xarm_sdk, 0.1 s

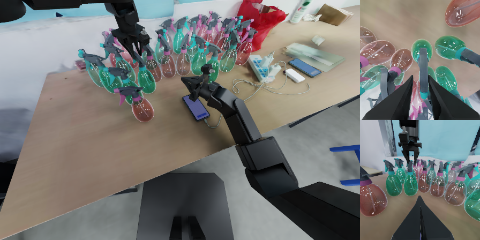R 600 9 132, 59 81 3, 81 -59 0, 0. L 701 208 181, 1 2 -100, -73 68 0, 31. Base. Camera 219 26 451, 50 0 -86, -1 -100 0
right.set_servo_cartesian([600.1, 8.9, 132.4, 5.6, -88.1, -131.8])
right.set_gripper_position(0)
left.set_servo_cartesian([700.6, 207.9, 180.6, 179.8, 1.0, -132.7])
left.set_gripper_position(267)
base.move(0.0, 0.0, 0.0)

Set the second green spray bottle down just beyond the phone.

left.set_servo_cartesian([700.4, 208.0, 174.9, 179.7, 1.1, -132.6])
left.set_gripper_position(273)
